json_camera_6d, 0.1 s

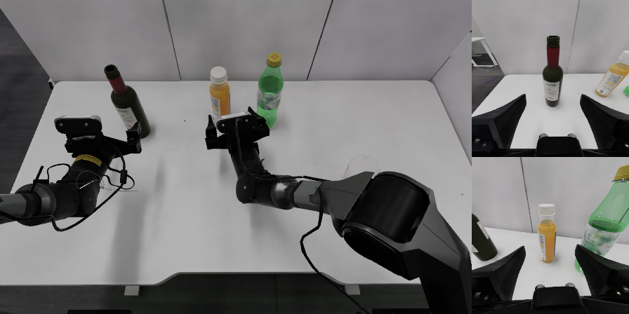R -13 -97 698, -25 -73 64, 97 -22 13, 90. L -273 -67 652, 0 -62 78, 100 1 1, 99. Camera 683, 0 -50 -87
{"right": {"position": [-0.013, -0.097, 0.698], "rotation": [-0.046, -0.653, -0.756, 0.968, -0.216, 0.128], "gripper": 0.090}, "left": {"position": [-0.273, -0.067, 0.652], "rotation": [0.017, -0.781, -0.624, 1.000, 0.014, 0.009], "gripper": 0.099}}

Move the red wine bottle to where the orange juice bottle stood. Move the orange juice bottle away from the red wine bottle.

{"right": {"position": [-0.020, -0.101, 0.704], "rotation": [-0.052, -0.644, -0.763, 0.971, -0.213, 0.113], "gripper": 0.090}, "left": {"position": [-0.270, -0.078, 0.656], "rotation": [0.008, -0.765, -0.644, 1.000, 0.010, 0.001], "gripper": 0.099}}
